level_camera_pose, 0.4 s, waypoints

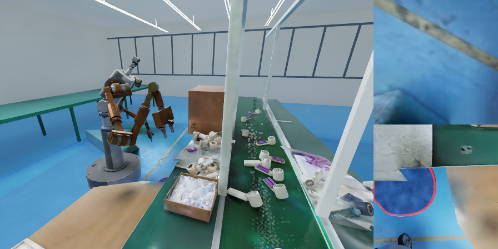R -107 382 895, 26 96 -9, -33 0 -94, 84. L -486 953 2020, 22 98 4, 19 0 -98, 84. Base. Head 0 31. Camera 614, 0 34 94, 100 0 0
R473596474526596491467500406084 L379738755522598504519500402084 B500500500 E500500

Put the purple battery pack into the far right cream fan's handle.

R473596474526596491466500406084 B520495517
